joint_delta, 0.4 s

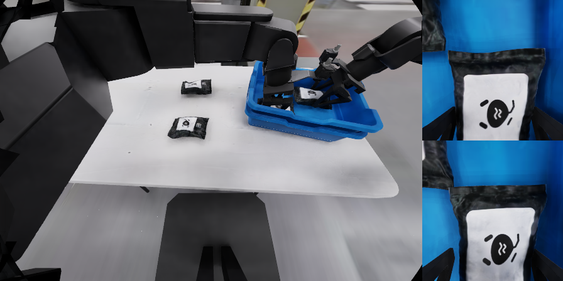R joints -91 65 96 -86 -83 53 59, 540 -321 61, 10 35 -93, 96 -26 0, 72. L joints 89 1 -94 76 87 -28 -63, 497 -178 61, -10 -36 -93, -96 28 0, 71. Torso joints 171. Base. Camera 216 28 331, 50 0 -87, 0 -100 0

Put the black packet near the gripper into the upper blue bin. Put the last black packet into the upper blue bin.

R500500500500500498500503 L504500502500509500494503
